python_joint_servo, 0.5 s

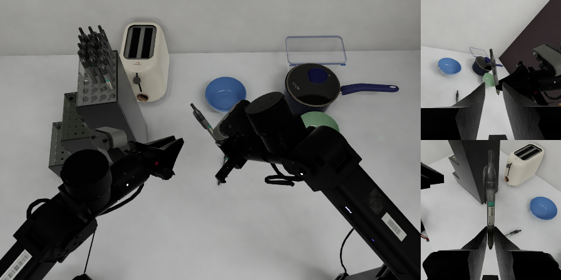R joints 42 89 107 -62 -8 -6, 291 -17 301, 40 59 -70, 79 -61 -6, 10. L joints -37 58 66 -21 8 -35, 268 73 353, 68 -69 -24, -46 -66 59, 25. Camera 0 0 902, 44 1 -90, 0 -100 -1
right.servo_j([0.737, 1.545, 1.868, -1.081, -0.133, -0.107])
right.gripper.move(0.010)
left.servo_j([-0.651, 1.006, 1.153, -0.365, 0.133, -0.606])
left.gripper.move(0.025)

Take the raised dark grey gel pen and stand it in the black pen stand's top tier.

right.servo_j([0.735, 1.537, 1.863, -1.063, -0.153, -0.105])
right.gripper.move(0.000)
left.servo_j([-0.697, 1.043, 1.123, -0.288, 0.082, -0.706])
left.gripper.move(0.026)
